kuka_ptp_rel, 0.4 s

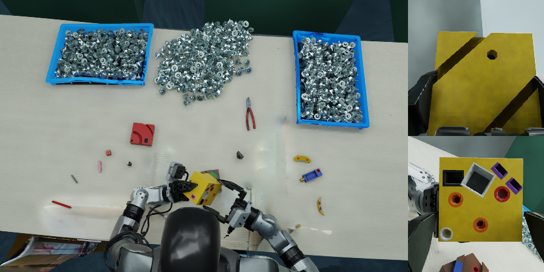R joints 0 -51 25 -25 11 -30 19, 194 -33 165, 43 90 5, 81 -41 42, 81. L joints -26 28 -19 15 -96 62 -59, 214 2 168, 15 -80 58, -12 57 81, 72. Camera 42 -8 1158, 31 1 -95, 7 -100 1

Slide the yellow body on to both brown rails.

R: PTP_REL {A1 -4.46, A2 3.50, A3 2.68, A4 -1.57, A5 -1.70, A6 6.47, A7 -0.85}
R: GRIP(81.8)
L: GRIP(31.4)
